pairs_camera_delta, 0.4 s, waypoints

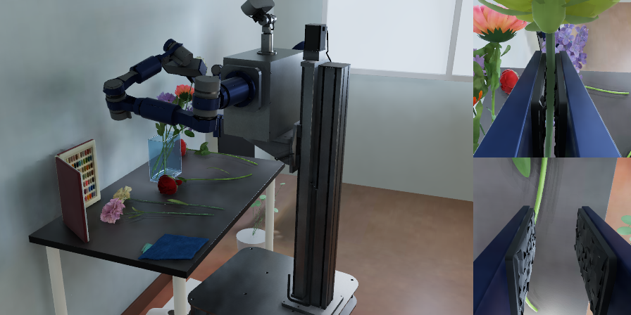R -92 -109 2463, 0 100 2, 36 -2 93, 22. L -173 -313 2092, 19 24 95, 96 17 -23, 3. Base. Camera 844, 0 -94 -34

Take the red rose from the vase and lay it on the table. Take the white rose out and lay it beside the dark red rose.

R: position x=+15 y=-15 z=-10 rotation rx=-0.6 ry=-0.1 rz=+0.2 grip=+64 | L: position x=+14 y=+14 z=-8 rotation rx=-2.2 ry=+2.5 rz=+2.3 grip=-2 | base forward=+0 left=+0 turn_left=+0.0
